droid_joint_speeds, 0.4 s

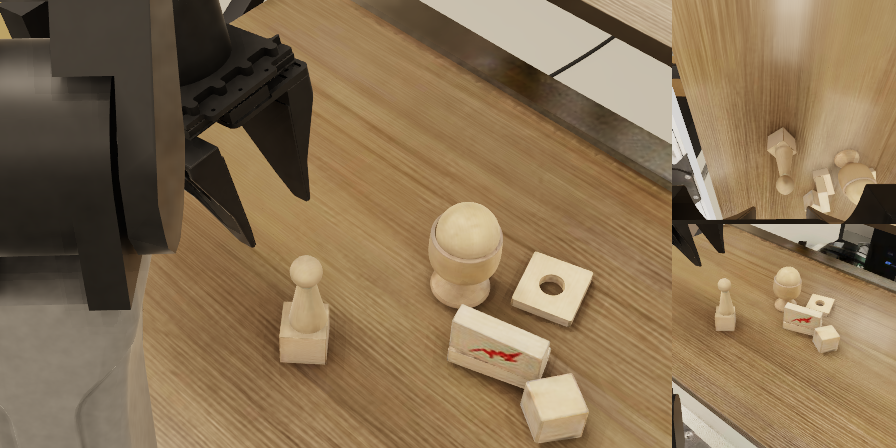R joints 45 105 87 -80 10 -46, 238 156 129, 3 -21 -98, 100 4 2, 44. Camera -28 -151 592, 46 45 -77, 69 -72 0

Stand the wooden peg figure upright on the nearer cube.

[0.00, 0.00, 0.00, 0.00, 0.00, 0.00, 0.41]
